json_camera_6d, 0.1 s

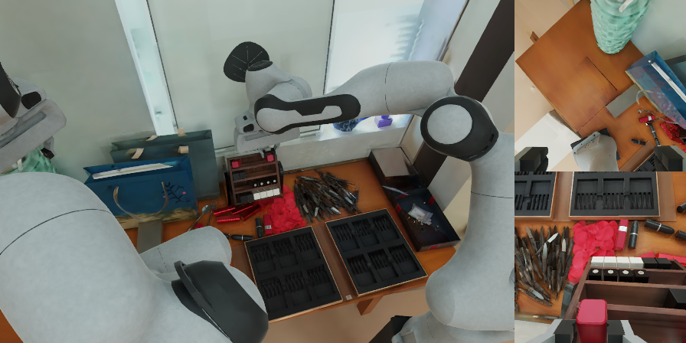R 36 -60 1053, 11 76 64, -96 26 -15, 20. L -414 -5 605, 0 65 76, 48 -67 57, 78. Camera 965, 0 -65 -76
{"right": {"position": [0.036, -0.060, 1.053], "rotation": [0.275, 0.596, -0.754, -0.956, 0.255, -0.147], "gripper": 0.020}, "left": {"position": [-0.414, -0.005, 0.605], "rotation": [-0.877, -0.366, 0.311, 0.481, -0.668, 0.568], "gripper": 0.078}}

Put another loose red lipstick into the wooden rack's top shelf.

{"right": {"position": [0.037, -0.059, 1.053], "rotation": [0.266, 0.598, -0.756, -0.958, 0.254, -0.136], "gripper": 0.032}, "left": {"position": [-0.414, -0.005, 0.605], "rotation": [-0.877, -0.366, 0.312, 0.481, -0.668, 0.568], "gripper": 0.078}}
